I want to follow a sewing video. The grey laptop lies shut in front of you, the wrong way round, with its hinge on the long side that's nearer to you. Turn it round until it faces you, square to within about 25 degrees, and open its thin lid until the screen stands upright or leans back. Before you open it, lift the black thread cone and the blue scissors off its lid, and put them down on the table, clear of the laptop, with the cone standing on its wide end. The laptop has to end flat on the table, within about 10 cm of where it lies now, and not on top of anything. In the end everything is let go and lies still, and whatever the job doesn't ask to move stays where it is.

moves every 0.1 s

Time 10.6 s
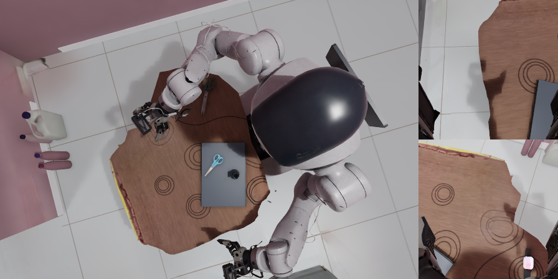C587 R440752273435559451440500580121e505762361 L510777146419556482477499597121e605775215

R510509497501499499500 L505504509500503500500
R520518494503498497500 L511509519500505499500
R527525492503498496492e501491515 L514512523500506498495
R528525491503498496492e498488518 L514511524500507499495e530496506
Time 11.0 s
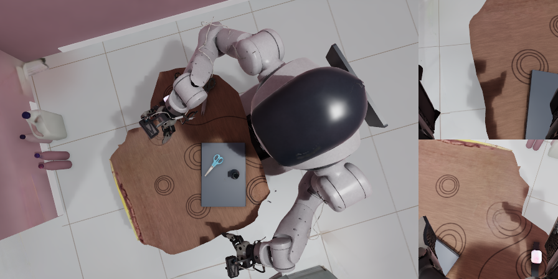C587 R447759271438562452439501579117e506761364 L513780154419557488484499599118e610775218

R528526493505497497495 L514511524500507499500e534494505
R518517495503498499500 L511509516499504498500
R519518495503498498495e498493508 L510508517500504498500
R524521494503498497495e496492507 L513510522500506499500
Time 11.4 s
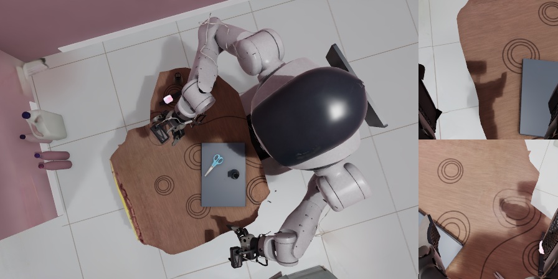C587 R456767268442567453437499578111e506759367 L518783161419558493492500600116e620773220

R528524493504496497500 L515512526500507499500e530491507
R518515494503498498500 L510508517500504499500e526491500
R519517494503498497494 L511509518499505498492
R523520492502498497494 L513510523500507498492
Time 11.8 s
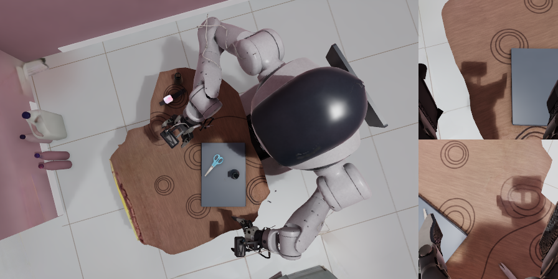C587 R464774266445570455435498576106e506759367 L522787170420559500500500600112e629770222

R528525491503497496500 L515513526500507498495
R521518494502498497500 L509508517500505499500e524488498
R520517494502498497495 L510508517500505499500e527485494
R524521493503498497495 L514511523499507498500
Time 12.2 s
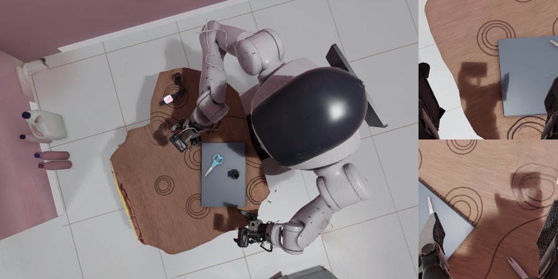C587 R473782263449574456433498574101e508762365 L527790178420560506508501600109e638765223

R530526492504498495500 L516514527500507498500
R521518494502498496500 L510508517500504499500e521485496
R520517494502498497495 L510508517500504499493e524482490
R524522493503498497495 L514511523499508498493
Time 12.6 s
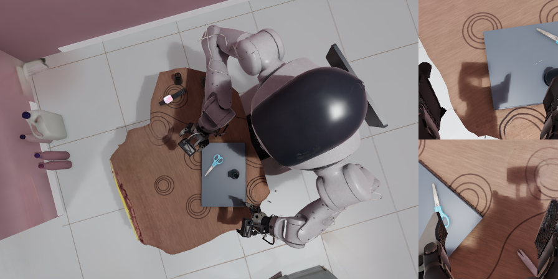C587 R481790261453577457431498572097e511765362 L531794186422561512516501599105e646760223

R531527491504497495500e519516489 L516513527500508497495
R521518494502498497500e520514492 L510508517500504498500e518484492
R522518494502499496494 L510508518500504499500e520480488
R524521493503498497494 L515511524499508498500
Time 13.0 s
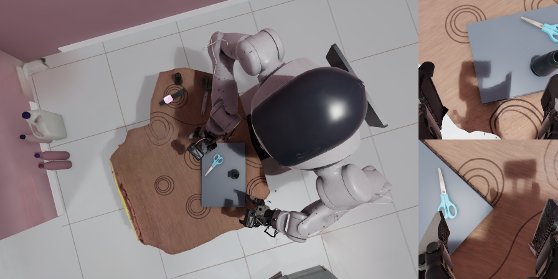C587 R490798258457581459429498570092e517769359 L536798194424563518524501597102e653753221

R530525492503497496500 L516513527500508498500
R521517495502498497500e524511493 L510508517500505499500e514483489
R520517494502499497495e528512491 L509508517501504499493e514481484
R525522493503499495495 L513512523500507498493
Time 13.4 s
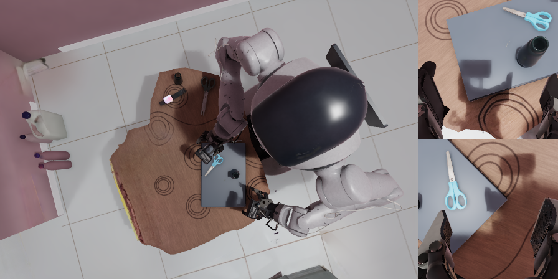C587 R499805256461584461427498569087e525773355 L540802202427564524532501595098e658747218

R531526492504498495500 L515514527500508498500
R520517495502498497500e522507493 L510509518500505499500e508486487
R519519494502498497494e525507492 L507511516500505498500e506487480
R519523492503499497494 L508516520500508498500
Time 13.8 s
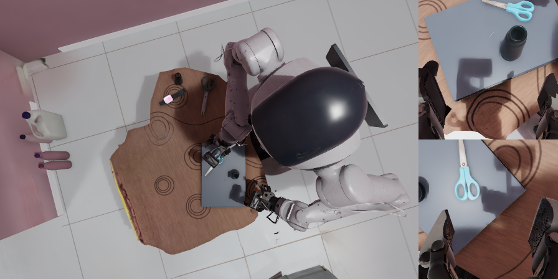C587 R507814253466587464425498567082e532776352 L544806210430565530540501592096e660743215

R522524491503498496500 L507517519500507498500
R517518492502499497500 L506514515500505498500
R512516494502499498500e517504492 L501511511500504499494e499497484
R507514494e517503493 L499511507500503500494e497498481
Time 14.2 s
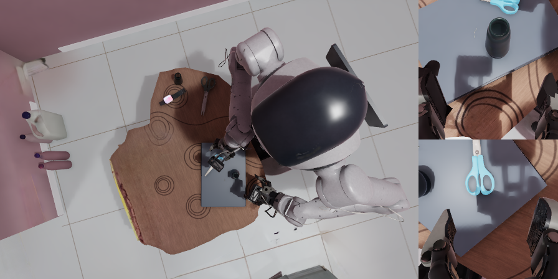C587 R513821250469589466424499565080e536777349 L545811215433566534546500589093e660742211

R506513495501500498500 L500510506500503500500
R504510496 L500509504500503499500
R502507496501499499500 L499507503
R502506497 L499505502
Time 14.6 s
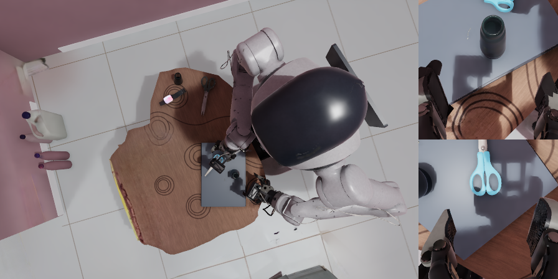C587 R514825249471590467423499564080e539778347 L545814217435567537549500587091e659743208

R502505497e507501496 L500505503500501500500e498499490
R502505497500500499500e508501496 L499505502500502500500e497499488
R503506498 L500506503
R502505498 L499503502
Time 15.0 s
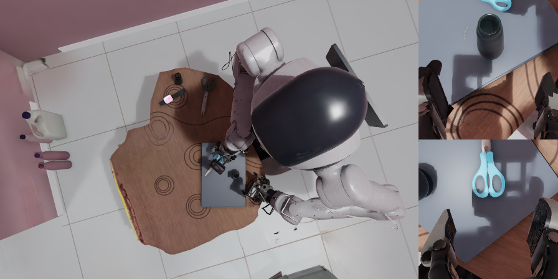C587 R515827248472590467423499564080e541778346 L545816218436567538550500586091e658743206

R502503499
hold
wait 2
R499512496505499496500 L491510505
R497523492510498492500 L482519509
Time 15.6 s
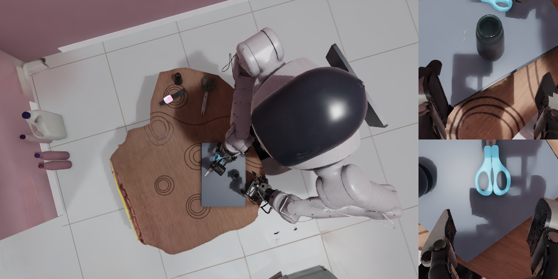C587 R516831247477593472422500563080e540779343 L543819219436567538550500586091e656746206

R492513493506500495500 L487513507
R492509493504500497500 L488511506
R496513495505499496500 L487514507
R494513494505500496500 L486514508
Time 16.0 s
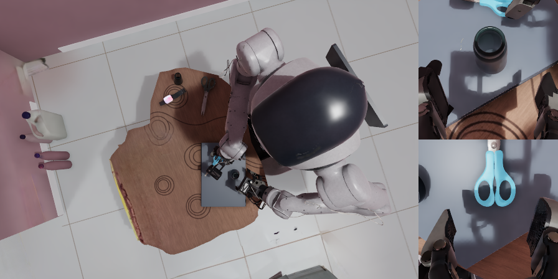C587 R515837245483596479422500562080e538780336 L537825222436567538550500586091e651752207

R495508496504500498500 L490509505
R496507497 L493508503
R496507497 L493507503
R497507497 L494506504
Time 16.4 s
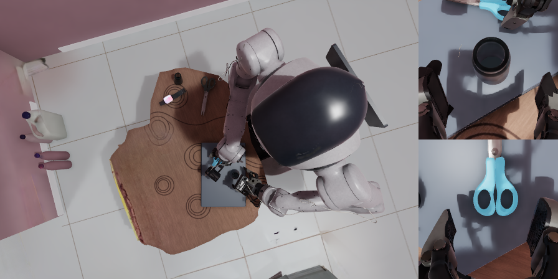C587 R514840244485597482422499562080e537780332 L534828224436567538550500586091e648755208

R497504498 L496504502
R497503498 L497504502
R496504498 L496504502
R496504498 L496504503
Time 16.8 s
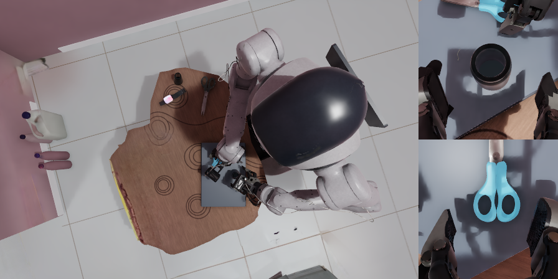C587 R513842243485597482422499562080e537780332 L532830224436567538550500586091e646757209

R496504499 L496504502
R497505498 L496504502
R497503499 L497502501
R497500499500500500460 L499501501500500500460
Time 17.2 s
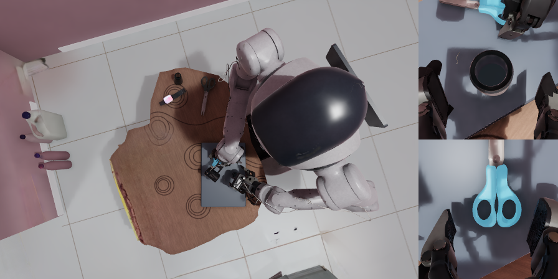C587 R513844243485597482422499562074e537780331 L531831225436567538550500586084e645758209

R497499499499500500460 L500500500500500500460
R497499499499500500460 L500500500500500500460
R498499500500500501460 L500500500500500500466
R498500501500500501460 L500500500500500500478
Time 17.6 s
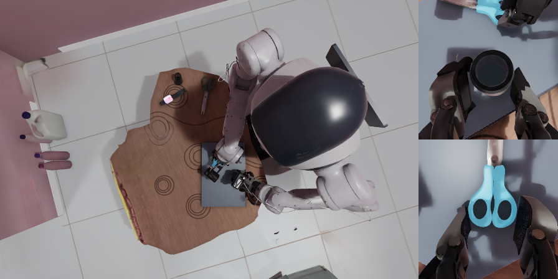C587 R513844243484597481422499562047e537780331 L531831225436567538550500586038e645758209

R500500501500500500460 L500500500500500500487
R500500500500500500460 L500500500500500500487
L500500500500500500487
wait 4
R499488500500497501490 L499486499500498500490
R498477499500494502490 L498472498500496500490
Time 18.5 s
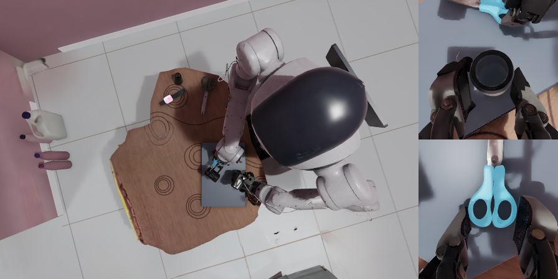C587 R513841243484597481420499560047e536780332 L531828225436567536549500587038e645758210

R490478494499492503490 L488473489500494501490
R483485492499491503490 L480484479500493500490
R480488493500491503490 L475488473500493500490
R477491492500491503490 L473491472500493501490
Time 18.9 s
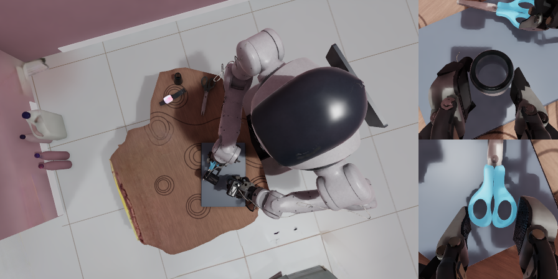C587 R507835240484596478413496548047e531779331 L524821217433567530540499591038e643760210

R474494490500491503490 L473497472499493501490
R471495489500491504490 L473499472500493501490
R479496492499495503490 L482499482500496501490
R479498492499495503490e479495496 L483499481500496500490
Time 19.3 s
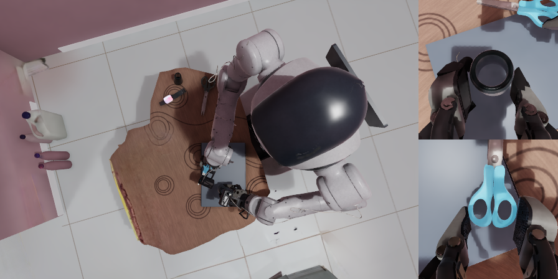C587 R499834236483596476408493539047e524778328 L515821207430567525533500594038e635765209

R475500491500492503490e475493494 L479500477500494499490
R467498489500490504490 L473498472500493501490
R478498492500494503490 L482498482500496501490
R478498492500495503490 L483499481500496500490
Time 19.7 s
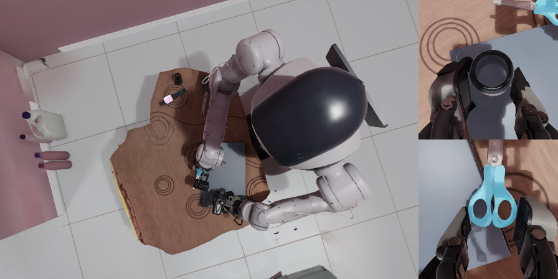C587 R490834233482595474404490528047e516775326 L507821199428567520526500596038e628768208

R475499490500492503490 L478500477500494500490
R470498487500491503490 L474498472500493501490
R479498491500495502490e481491494 L483498483500496500490
R479497491499495502490e481490495 L483499482500496500490
